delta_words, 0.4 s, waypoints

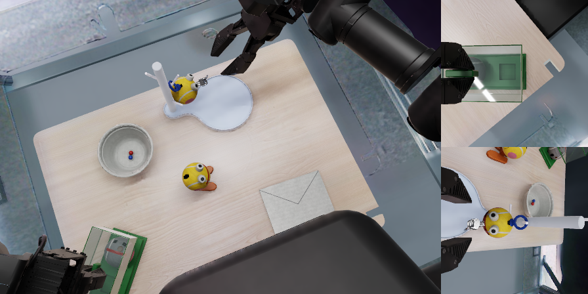R 2 742 405, -61 73 -30, -44 0 90, 51. L -264 734 -83, -1 100 1, -96 -1 29, 10. Camera 904, 0 97 25, 100 0 0

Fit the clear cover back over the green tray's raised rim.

R right 5 up 5 away 2 tipaway 0 L right 1 down 33 near 1 tipnear 1 ccw 1 tipright 1 close 10
